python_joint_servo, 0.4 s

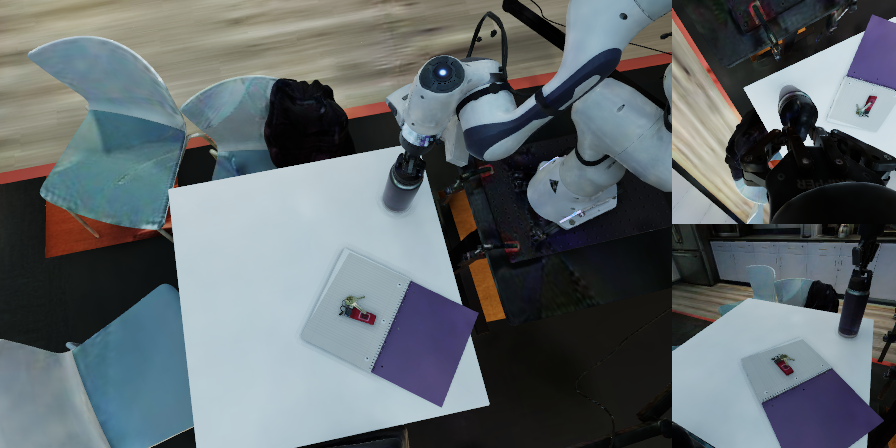R joints 31 -18 -55 -156 -24 145 22, 371 -128 263, 0 1 -100, 43 90 1, 27. Camera 633 247 1244, -6 -26 -96, -97 23 0
arm.servo_j([0.545, -0.307, -0.954, -2.729, -0.427, 2.525, 0.388])
arm.gripper.move(0.027)

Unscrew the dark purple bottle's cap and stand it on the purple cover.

arm.servo_j([0.538, -0.336, -0.947, -2.734, -0.463, 2.500, 0.328])
arm.gripper.move(0.026)
